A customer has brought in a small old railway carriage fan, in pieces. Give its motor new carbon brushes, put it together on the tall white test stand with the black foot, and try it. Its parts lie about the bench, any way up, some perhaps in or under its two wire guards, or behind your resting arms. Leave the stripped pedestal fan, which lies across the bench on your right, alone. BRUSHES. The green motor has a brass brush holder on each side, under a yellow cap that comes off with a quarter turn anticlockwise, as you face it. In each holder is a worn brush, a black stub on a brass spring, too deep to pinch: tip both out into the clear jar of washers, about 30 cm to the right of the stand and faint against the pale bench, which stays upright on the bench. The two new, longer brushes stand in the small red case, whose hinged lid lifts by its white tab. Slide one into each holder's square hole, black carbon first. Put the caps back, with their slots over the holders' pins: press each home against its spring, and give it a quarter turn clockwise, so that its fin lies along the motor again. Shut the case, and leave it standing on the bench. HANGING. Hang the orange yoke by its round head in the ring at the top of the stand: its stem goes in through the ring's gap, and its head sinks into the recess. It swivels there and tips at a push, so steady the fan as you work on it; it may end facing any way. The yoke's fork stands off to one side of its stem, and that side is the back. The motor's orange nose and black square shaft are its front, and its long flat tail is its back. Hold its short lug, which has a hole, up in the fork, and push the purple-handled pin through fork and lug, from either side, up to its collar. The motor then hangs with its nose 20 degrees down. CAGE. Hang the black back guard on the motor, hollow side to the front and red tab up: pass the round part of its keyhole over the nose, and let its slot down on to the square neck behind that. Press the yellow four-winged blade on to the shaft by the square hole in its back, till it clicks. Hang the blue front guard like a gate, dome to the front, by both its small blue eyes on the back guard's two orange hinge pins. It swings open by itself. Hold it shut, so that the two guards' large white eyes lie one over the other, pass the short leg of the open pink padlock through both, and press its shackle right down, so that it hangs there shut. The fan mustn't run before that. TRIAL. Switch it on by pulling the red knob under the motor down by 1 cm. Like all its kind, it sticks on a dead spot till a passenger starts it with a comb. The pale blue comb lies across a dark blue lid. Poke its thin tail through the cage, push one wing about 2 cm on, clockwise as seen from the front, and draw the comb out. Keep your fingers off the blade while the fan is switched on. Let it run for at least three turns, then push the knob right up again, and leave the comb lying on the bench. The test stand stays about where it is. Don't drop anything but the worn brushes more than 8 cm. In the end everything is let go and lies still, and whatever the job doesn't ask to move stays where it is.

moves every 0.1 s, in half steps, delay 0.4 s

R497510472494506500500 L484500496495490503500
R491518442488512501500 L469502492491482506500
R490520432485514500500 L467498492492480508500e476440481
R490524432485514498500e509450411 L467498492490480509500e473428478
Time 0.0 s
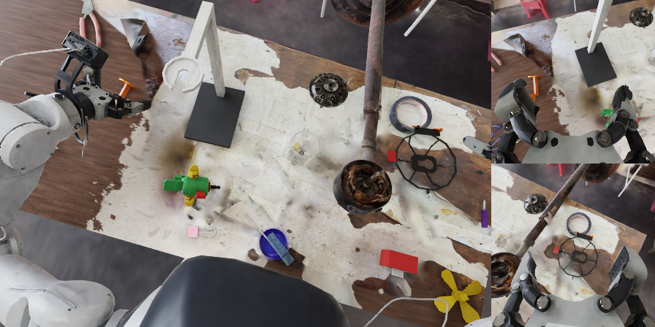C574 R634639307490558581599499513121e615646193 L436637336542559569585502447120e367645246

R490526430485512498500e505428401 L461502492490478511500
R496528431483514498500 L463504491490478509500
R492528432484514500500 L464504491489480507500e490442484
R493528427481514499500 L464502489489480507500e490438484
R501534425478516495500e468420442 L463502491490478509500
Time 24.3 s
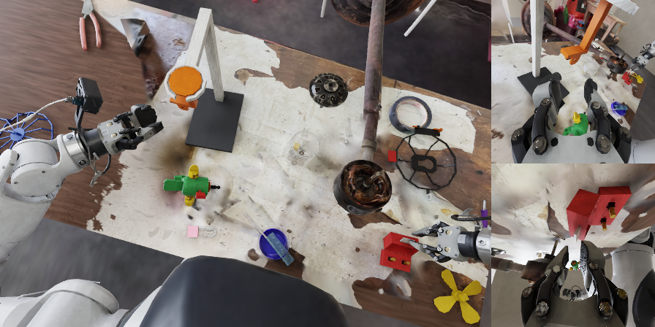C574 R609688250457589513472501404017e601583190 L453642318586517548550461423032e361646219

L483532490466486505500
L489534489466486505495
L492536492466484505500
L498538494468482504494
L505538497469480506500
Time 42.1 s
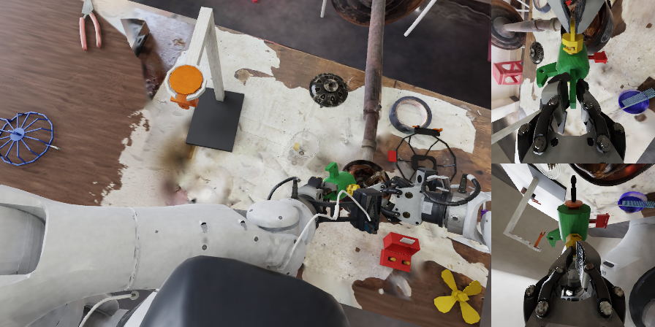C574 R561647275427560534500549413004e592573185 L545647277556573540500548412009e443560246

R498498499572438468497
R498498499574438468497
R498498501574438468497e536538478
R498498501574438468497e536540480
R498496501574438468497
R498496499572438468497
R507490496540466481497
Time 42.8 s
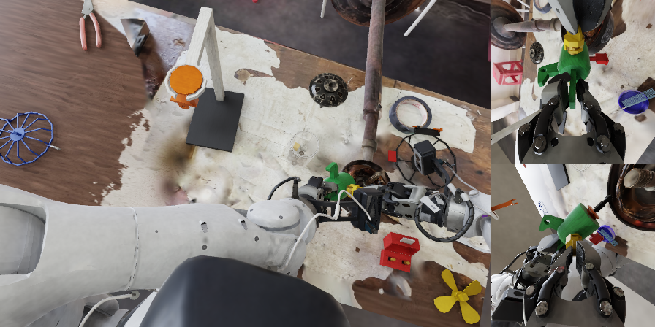C574 R561647275427560532551579467005e598579181 L546647277556573540500548412009e443560246

R516482491509492495497
R526476489e507512480
R530474488e507514480 L496504501
R519482493 L496504501
R506490500 L498504499
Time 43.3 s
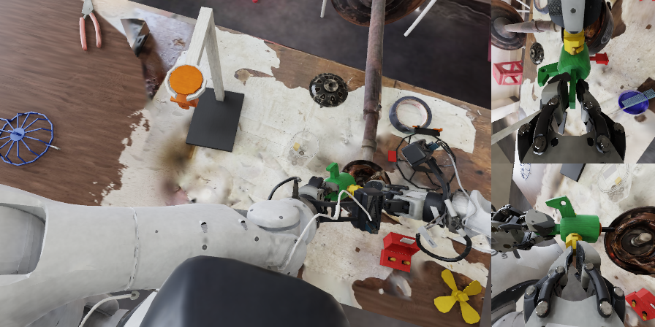C574 R562646274427561531569564535005e604586178 L546647277556572540500548412009e443560246

L498504499
L497504497
L497504497
L497504497
L497504497
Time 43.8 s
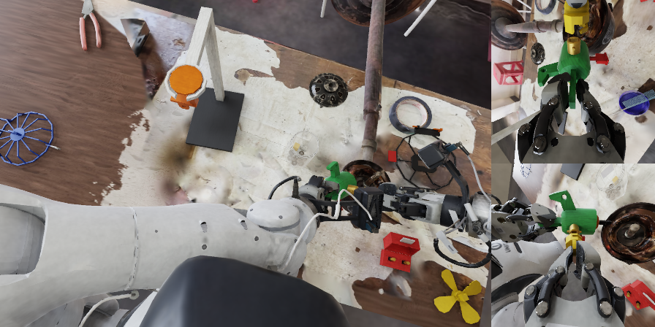C574 R566642272427561531569563535005e605588175 L546647277556572540501548412009e442560246

L497504497
L499504496
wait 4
R506500490501490489497 L474492511
R511500480501482479497 L448482524
R508496490502486483497 L461482525
R508502490502484483497 L461482523
R511510480500478477497 L447478525
R507506488500486484497 L459482523
R507514488502486483497 L486494510
R511524480502478475497
R510532475501474471497
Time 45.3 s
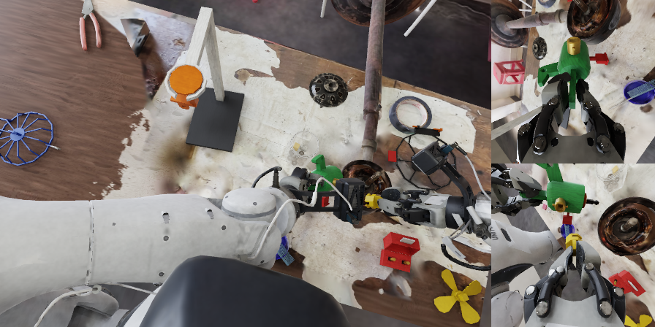C574 R568643268433571522572553545005e603585176 L536643282556573540500548412009e434559246

R510540475501474473497
R510548477501474473497
R510554477501474473497
R508560475500474475497
R506566476500476475497
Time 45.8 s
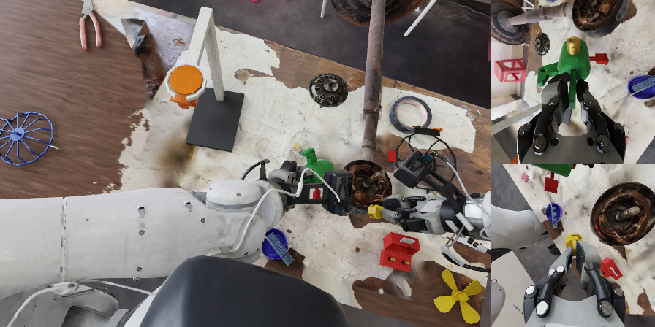C574 R572648263447584512572537559005e601583177 L532642284556573540500548412009e429558245

R500542485500486485497e521526501
R500542485499486488497e525532502
R506558484501480481497
R502554483500484485497
R500554484499484488497
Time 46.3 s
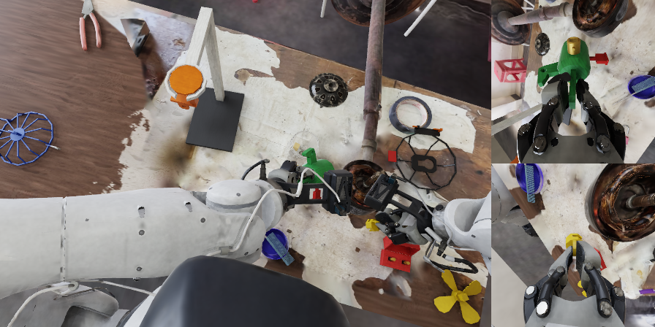C574 R575663258466594504565521573005e602584178 L532642284556573540500548412009e429558245

R506564484500482484497
R502566483500484484497
R502566483500484485497
R502568483500484485497
R500564484499486488497
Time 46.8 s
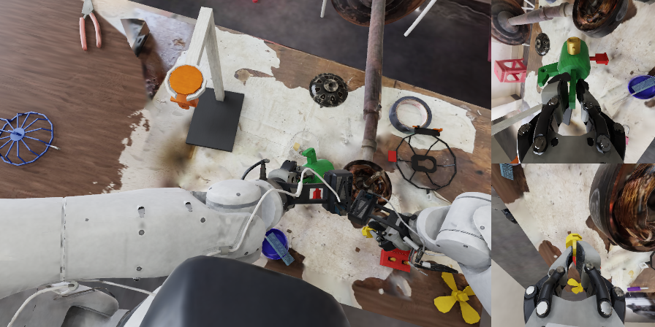C574 R578676254480598501557511582005e606590180 L532641284556573540500548412009e429558245

R496544486498490492497
R497534490498492494497
R500532494500492494497
R500532492498492494497
R498526494499494496497
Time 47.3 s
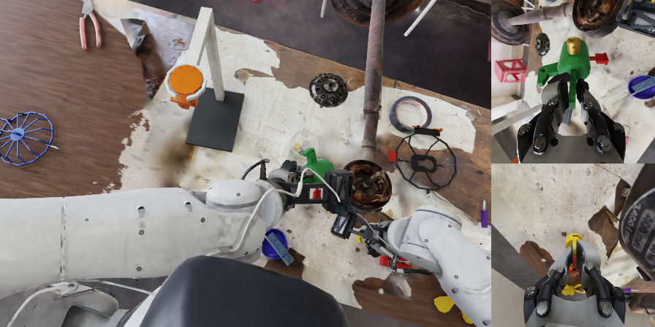C574 R580692251494600500547503588005e609594184 L532641284556573540500548412009e429558245

R499518496499496496497
R498514499
R498514499e505512505
R498512499e507514502
R498512501
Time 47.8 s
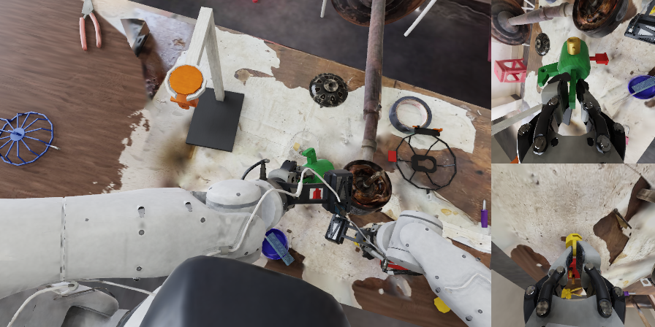C574 R580700249499600499542501591005e610596187 L532641284556573540500548412009e429558245

R498514501
R498512501
R498506501500498500519
R500504500500500500519
R500502500500500500514
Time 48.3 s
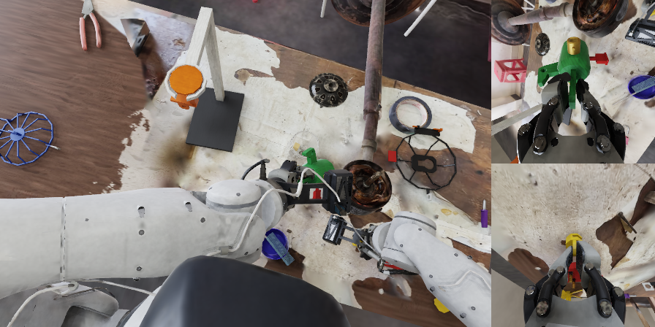C574 R580703249500600499542501591005e611598189 L532641284556573540500548412009e429558245

hold
hold
hold
hold
hold
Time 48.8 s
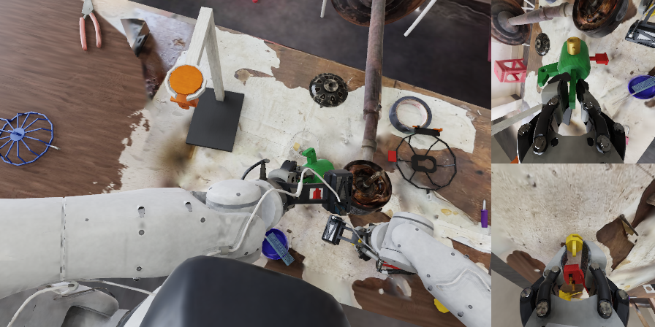C574 R580704249500600499542501591022e611598189 L532641284556573540500548412009e428558246

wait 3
R500476500 L496498499488494493493
R500452500 L489494499474488486493
R500450508504498499500 L488496501467486484493
R497460511508498500500 L488500503467486484493
R491452515510496499500 L491502505467486484493
R488440518511496501500 L491502505467486484493
R488434524515494500500 L491504506467486484493
R490434523516494500500 L492506508467486484493
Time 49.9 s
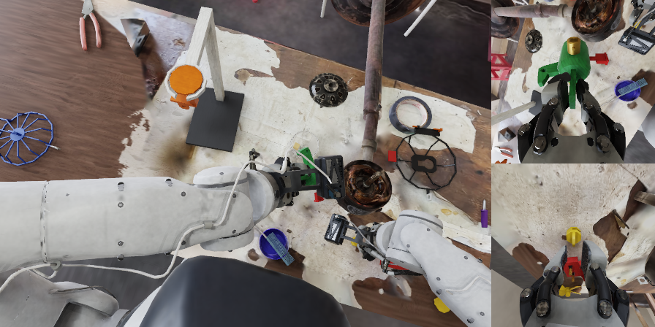C574 R579697250500600500541500591022e610596185 L530641284560574532512531406009e422561250

R487434522515494502500 L492508510467486484493
R487432522515492502500 L494508510467486484493
R486432524516492500500 L496510509467486484493
R484434527518492499500 L496512509467488484493
R482440532521490501500 L497514511467488484493
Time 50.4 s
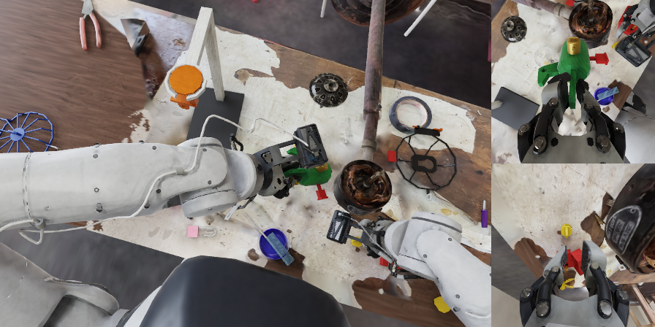C574 R576682254498599510537491592022e609594179 L528642286568572518527499404009e414568258

R477446537523488502500 L497514513465486485493
R472450543523486502500 L499516513465486486493
R471454545523484502500 L501516512467486486493
R472452543523486502500 L503518512467486484493
R475450538521488503500 L503518512467488484493
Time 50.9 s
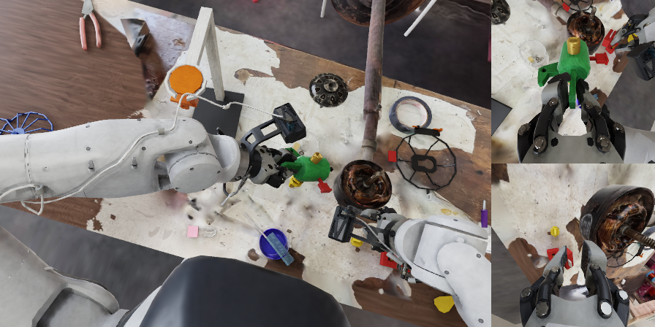C574 R572667261495597525530478593022e608593174 L527645288576565506535466413009e407576265

R474448536521488503500 L504520514465488485493
R476446535521488503500 L506520515465486485493
R473454540521486503500 L508520514467486484493
R471460547521486503500 L511520511467488484493
R468472550519486501500 L513520511465488485493
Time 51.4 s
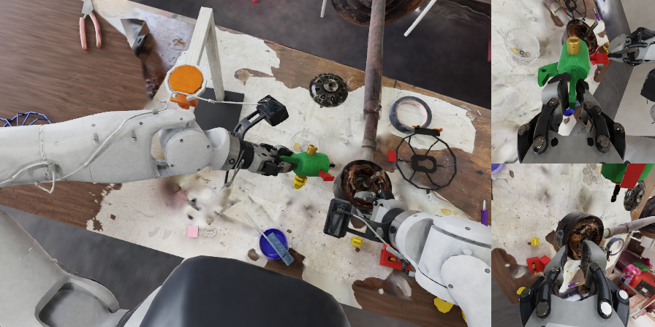C574 R565655272488589543519459589022e609595174 L527649292584554498539437433009e404585271

R469480554519486501500 L515520510465486485493
R469492556516488500500 L519518509467486486493
R471498553513490501500 L520516505469488485493
R480500532506494500500 L515510500481494491493
R495500512 L523504494487496491493
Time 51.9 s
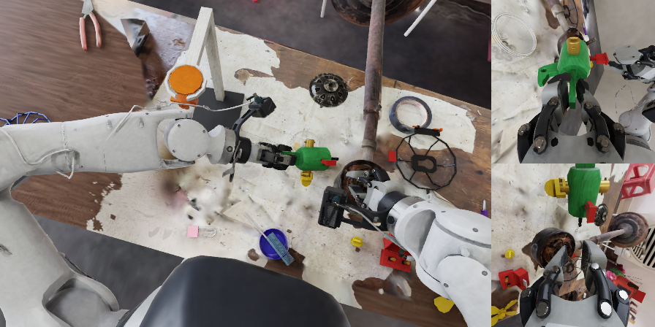C574 R557645284480579557509443582022e609594177 L530654296591540495535415461009e404595277

L535496491486494487493
L526498489474494488493
L514498490463494493493
L509494494461492494493
L509492494463492493493
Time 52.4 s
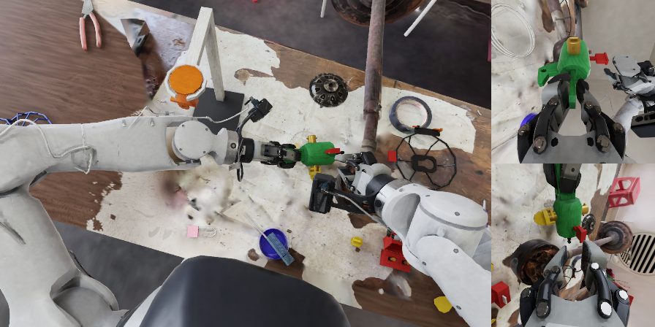C574 R553644292476575562505437578022e608592184 L534657298595530497529406482009e406602281

L507496496463494493493
L508496498461494494493
L507498502461494494493
L506498500463494493493
L505500505463492493493
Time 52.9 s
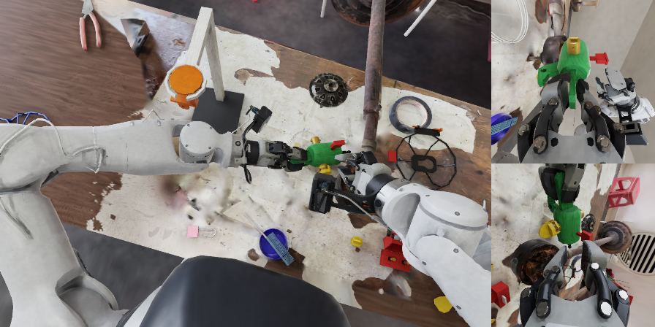C574 R553644292476575562505437578022e608592184 L537657297597523497523404516009e407608283

L505500505463494493493e509504504
L503498505465494493493e513496503
L506496507469494494493
L505492503478498495493
L504492501478498495493
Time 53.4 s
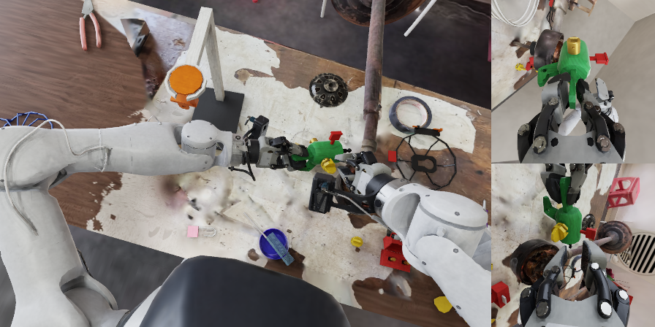C574 R552644292476575562505437578022e608592184 L538658299598517498516415550009e406613284

L505488503474496495493e509492502
L505490503476496494493e513486501
L506492498491500496493
L505492495
L503492495
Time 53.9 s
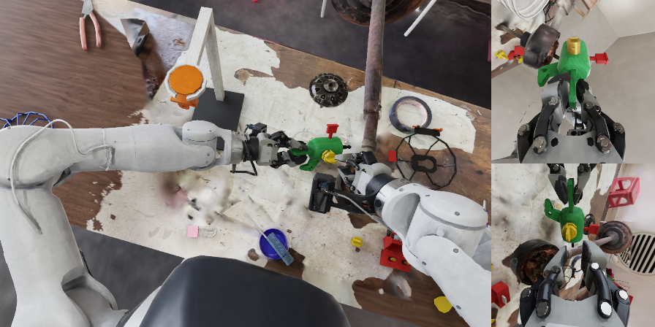C574 R552644292476575562505437578022e608592184 L539658301599513499510431571009e408614285

L503492495
L503492495
L504492493
L504492493
L504492493
L504492493
L504492493
L504492493
L503494495
L501496498
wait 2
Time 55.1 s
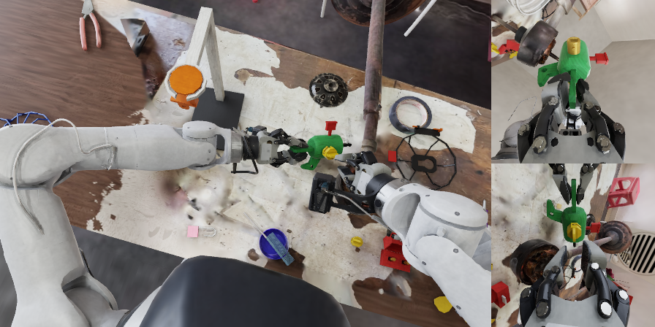C574 R552644292476575562505437577022e608592184 L539657302599512500508436576009e409612285

hold
R495516512501498498500
R488532524503496495500
R488534518
R494522508
R496514507
R496514507
R497510505498500501478
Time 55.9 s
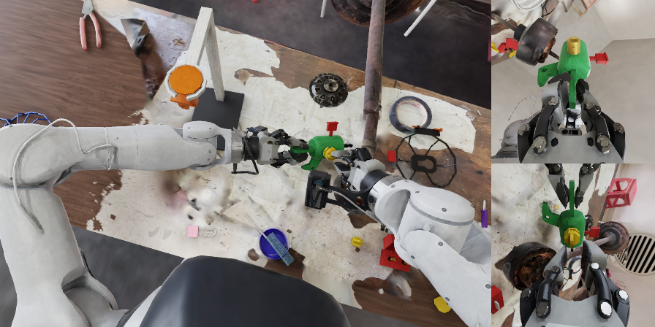C574 R551647295477574563502435576022e607591187 L539657301599511499508436576009e409612285

R499506502498500501478
R500504500498500501490
hold
hold
hold
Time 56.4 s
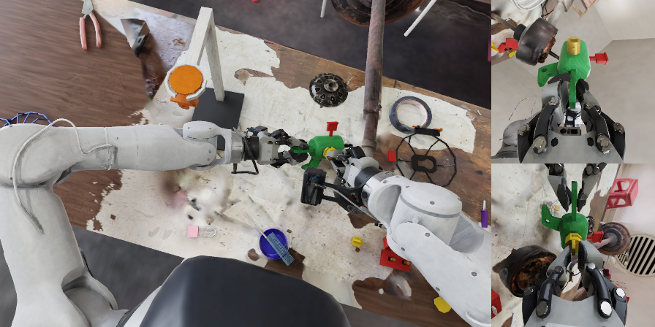C574 R550650297477574563502436577008e607591190 L539657301599511499508436576009e409612285

R499502498511466472497
R499502498522434444497
R498502499525426438497
R498502499524426436497
R499502498526422433497e490482494
R499502498525418429497e481468491
R501504496526418425497
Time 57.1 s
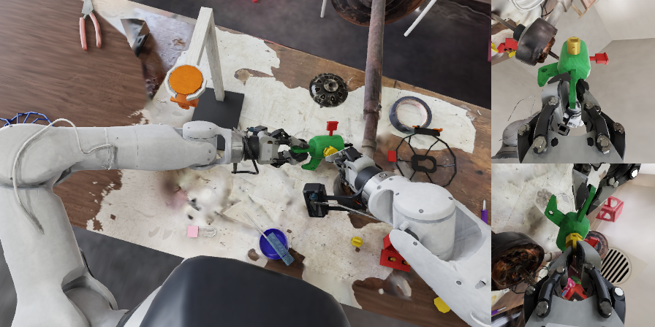C574 R550650297477574563461433564004e607591190 L539657302599511500507436576009e409612285

R501502496528418426497
R505494486514454459497
R506484478502490491497
R508474475
R510470475e500500463 L499500504
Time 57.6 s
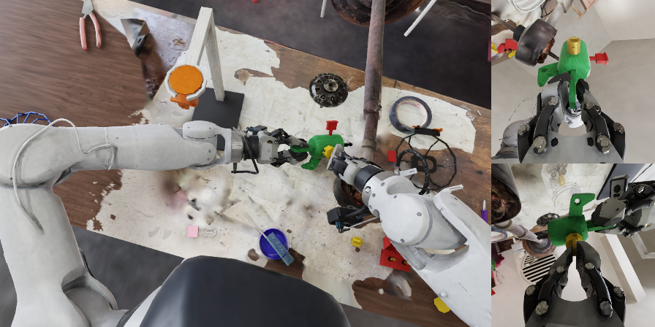C574 R550650297477573564405470499004e605588188 L539657302599511500507436576009e409612285

R507480486e496496476 L499500504
R503494495 L499502504
R499502496 L499502504
R499502496 L499502504
L499502504
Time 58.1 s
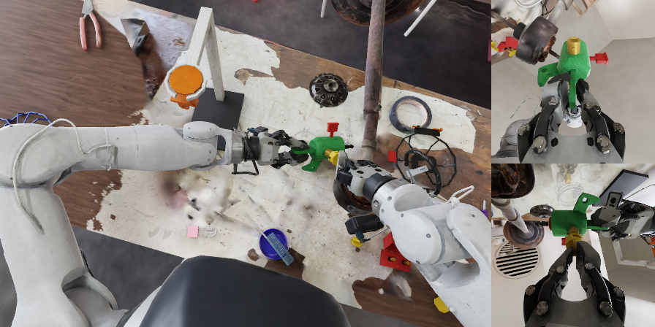C574 R552645292477573564403481486005e604587182 L540657301599511499508436576008e409612285

L499502504
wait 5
R500518475487504497497
R501536450476510496497
R501530456482508494497
R498534461480508495497
R498546455474512495497
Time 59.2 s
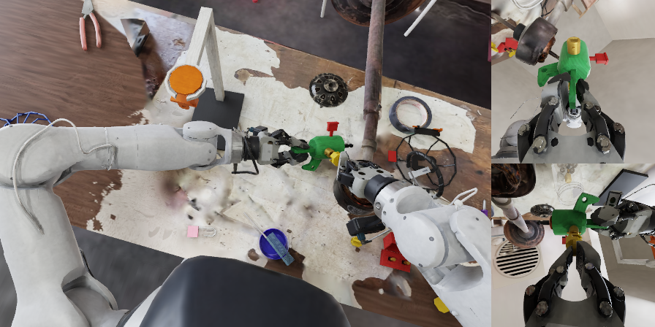C574 R552646291477574563403481487005e604586181 L540657301599511499508436576008e409612285

R498536468480508495497
R493542473480508495497e479476522
R491554467476510494497
R493546475481508493497
R492548479482508494497
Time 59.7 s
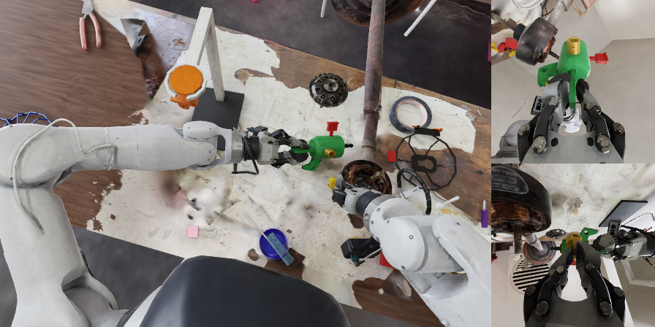C574 R552655279485586548402483500004e601583182 L540657301599511499508436576008e409612285

R491560475478508495497
R492560477478508495497
R492560479480508495497
R491564482480508495497
R490568480480508495497e467490563
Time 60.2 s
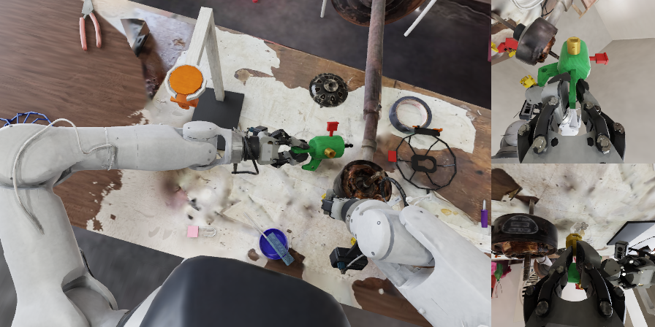C574 R551667272492594532401488511004e597578189 L540657301599511499508436576008e409612285

R492570479481508497497e463492564
R498570478482508494497
R497564480484506496497
R496542486489504497497
R497534490491504498497e478502533
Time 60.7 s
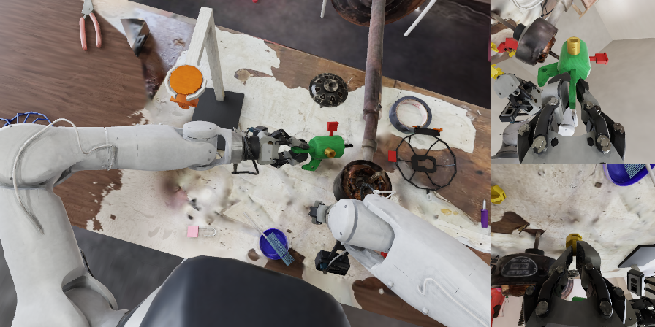C574 R548683266497599515402494521004e591577203 L540657301599511499508436576008e409612285

R498532492491504498497e475500531
R502530491493502496497
R501526496495502497497
R501520496
R501516498
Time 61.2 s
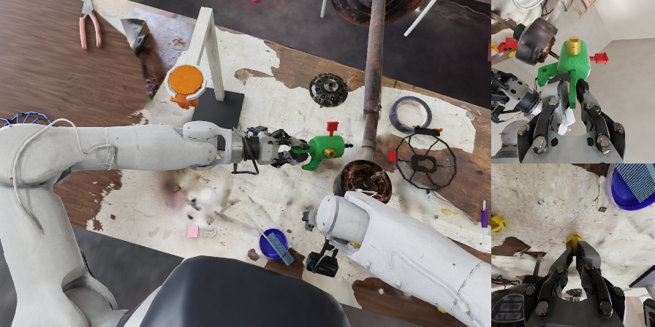C574 R547696262499600504403498526004e587578214 L540657301599511499508436576008e409612285

R502516499e485498514
R500514500e483496513
R502512501
R501514502
R501512502
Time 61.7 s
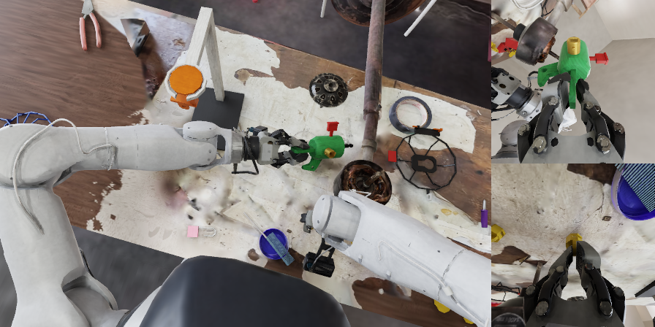C574 R547701261500600501404500527004e585580219 L540657301599511499508436576008e409612285

R502508501498500501519
R502504501500500500519
R502502499500500500514
hold
hold
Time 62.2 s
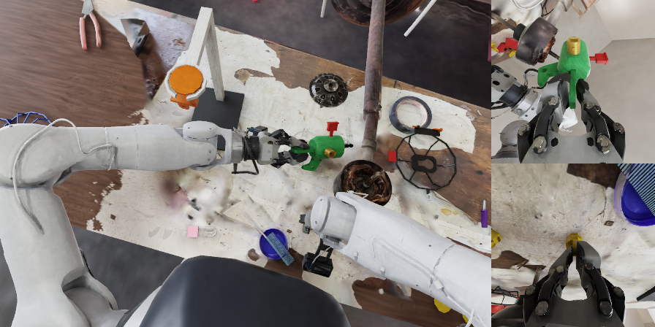C574 R547703260501600500404500527006e583580221 L540657301599511499508436576008e409612285

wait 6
R500476500
R500452500
R518450499
R533462491
R549468481
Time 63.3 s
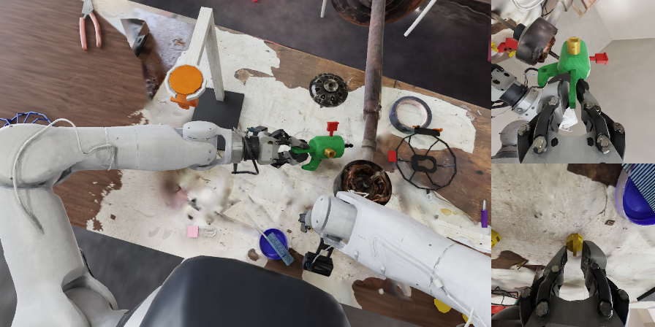C574 R547703260500600500404500527022e584580220 L540657301599511499508436576008e409612285

R556466477
R560466478e509478433
R560470478502500499500e506482436
R564474475
R564476475
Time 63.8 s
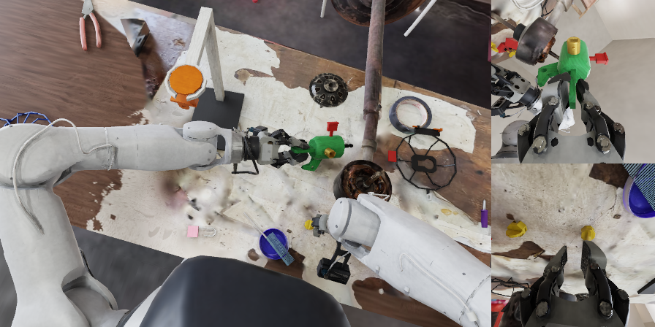C574 R555694257500600499404501527022e586575209 L540657301599511499508436576008e409612285

R566482474
R566488474500500500500
R565490472
R566496474
R566500476
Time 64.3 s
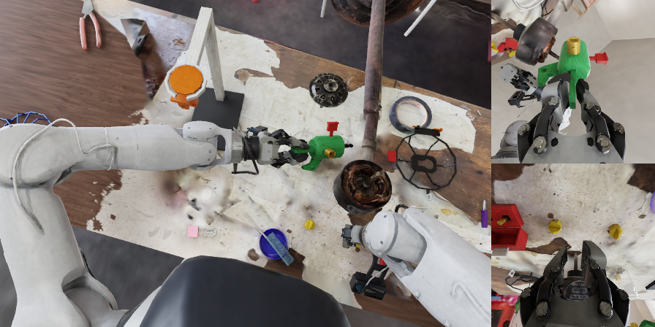C574 R571688250501600500403501526022e589572193 L540657301599511499508436576008e409612285

R562502477
R542500487
R532504489
R532506489
R530506490
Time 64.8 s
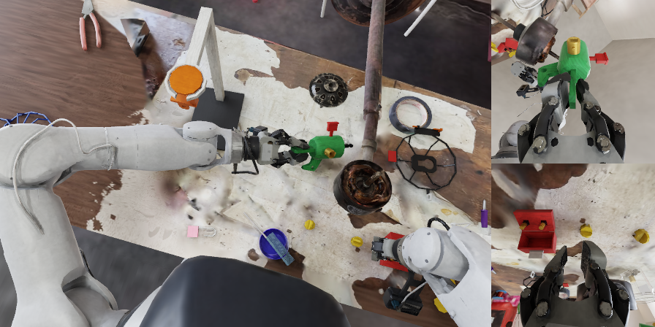C574 R587687242500600499403501525022e590572182 L540657301599511499508436576008e409612285

R525504493
R520502497
R518502499
R516502500
R514502498
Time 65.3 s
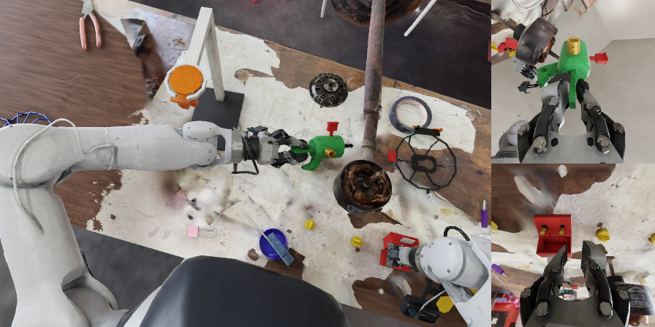C574 R596689238500600498403501525022e591573179 L540657301599511499508436576008e409612285

R514500498
R515500500
R511500503
R505498505
R501498504
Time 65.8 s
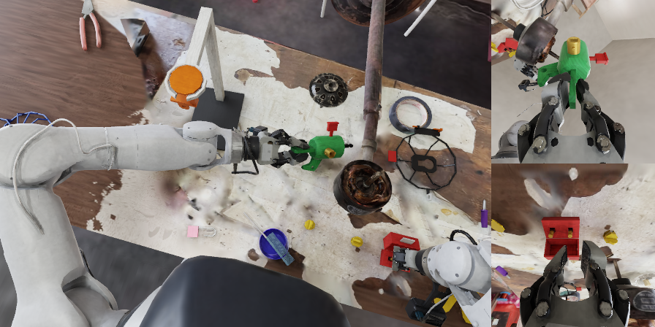C574 R599690236500600498403501526022e592574178 L540657301599511499508436576008e409612285

R501498504
R501498504
R501498504
R501498504
R501498504
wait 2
R501516502
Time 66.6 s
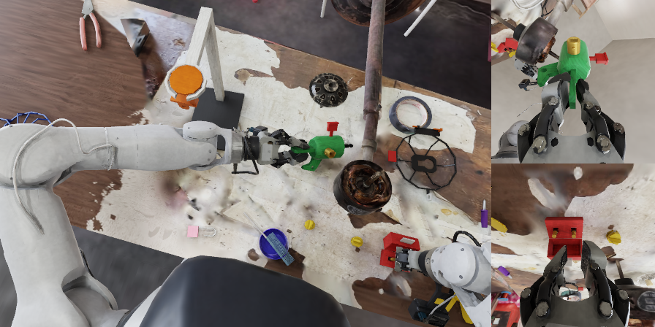C574 R601690236500600499403501526022e592574178 L540657301599511499508436576008e409612285

R501530504
R500534500
R500528500498498499500
R500522500
R501518502
R501516502
R501514502
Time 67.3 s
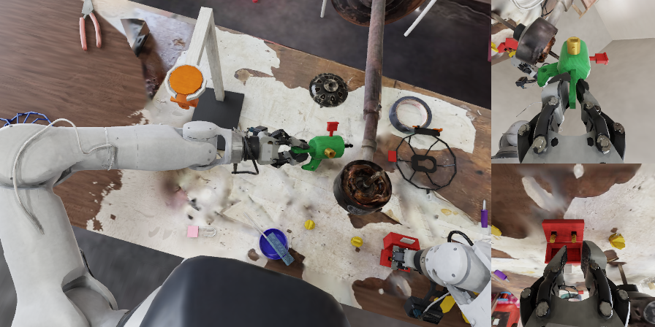C574 R601695236501600499403501526022e595576180 L540657301599511499508436576008e409612285

R500514500
R501514502
R500510500
R501504502502500499478
R501500502502500499478
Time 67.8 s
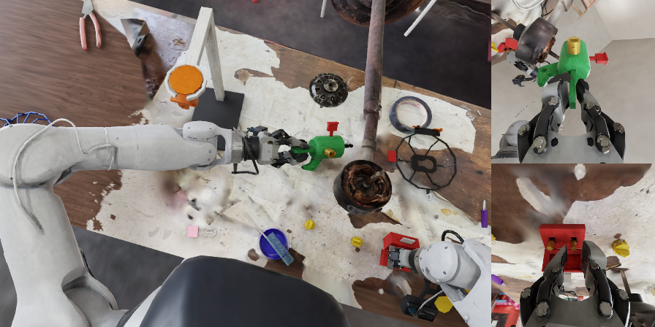C574 R601700236501600499403501525022e597578183 L540657301599511499508436576008e409612285

R499500498500502500491
R499500498500500500494
R499502498500500500494
R500500500500500500494
hold
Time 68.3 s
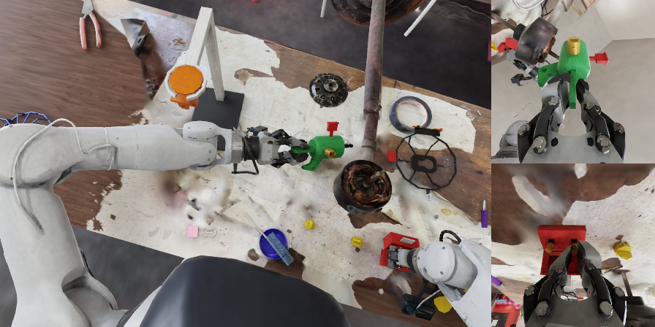C574 R601701237501600499403501525007e597578183 L540657301599511499508436576008e409612285

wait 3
R500478500 L491500515515494500493
R500456500 L485500529529486501493
R499448513506506500494 L480500532533482501493
R496452524511512501494 L481498530533484501493
R496446532515516502494 L484498525527488501493e503478497
R495438536518516504494 L485498523523488500493e506480498
R496436538519516503494 L489502520523490502493
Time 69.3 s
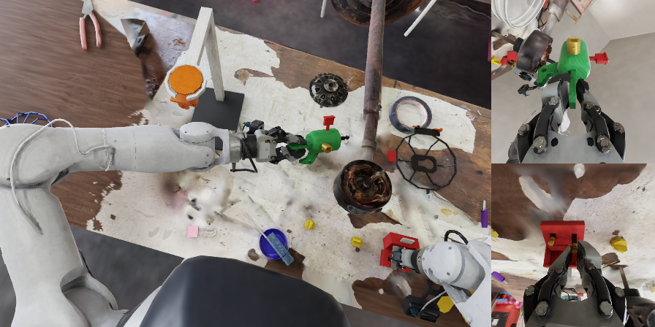C574 R601696237501600500403501526007e595576181 L538657306599511508503426567008e408611284

R497436542519518501494 L489502520525490502493
R497434542519520501494 L487500522525488500493
R498442538517518502494 L488500518521490501493
R498442538517522502494 L489500520523490502493
R497438542518526504494 L486498524529488501493
